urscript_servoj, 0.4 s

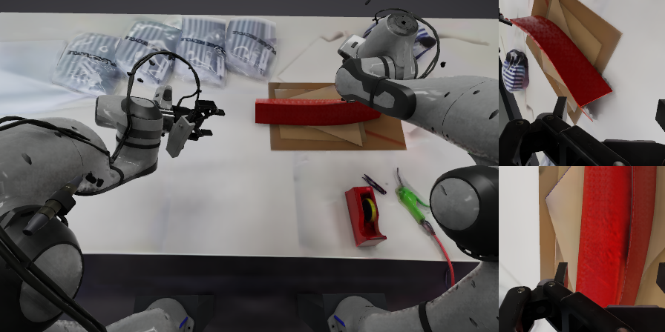R joints -13 31 15 -95 -10 142 -89, 754 -306 188, 29 1 -96, -96 -5 -29, 88. L joints 22 14 -25 -125 -72 134 26, 597 134 203, 26 -76 -59, -31 52 -80, 89. Camera 154 35 902, 38 0 -92, -1 -100 0
servoj([-0.2347, 0.5412, 0.2575, -1.6535, -0.1760, 2.4697, -1.5492]) # right
rq_move(1) # right
servoj([0.3880, 0.2377, -0.4421, -2.1876, -1.2496, 2.3321, 0.4477]) # left
rq_move(0) # left

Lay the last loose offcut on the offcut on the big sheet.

servoj([-0.2481, 0.4910, 0.2678, -1.7028, -0.1612, 2.4488, -1.5612]) # right
rq_move(0) # right
servoj([0.3878, 0.2377, -0.4421, -2.1876, -1.2495, 2.3333, 0.4477]) # left
